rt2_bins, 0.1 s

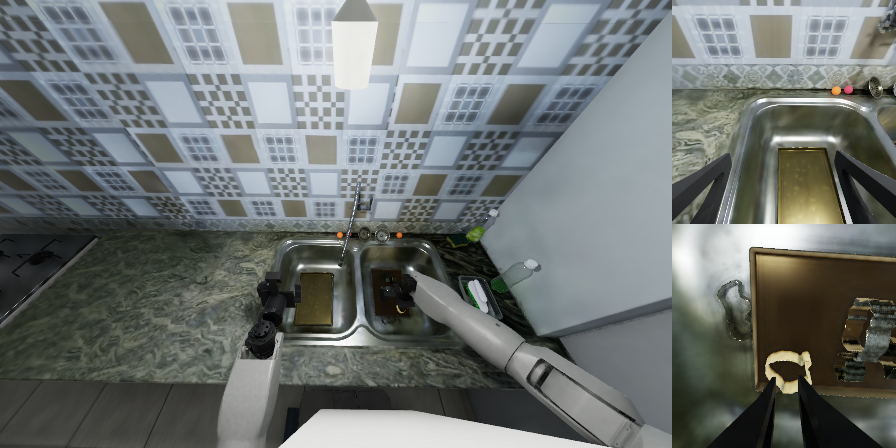R 483 -236 -91, 0 1 -100, 100 4 0, 19. L 454 237 193, 94 -1 -35, -1 -100 0, 89. Base. Camera 156 59 805, 67 0 -74, 1 -100 0

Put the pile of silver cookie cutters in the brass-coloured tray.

0 121 133 128 128 128 129 196 128 128 128 128 128 128 2 128 128 128
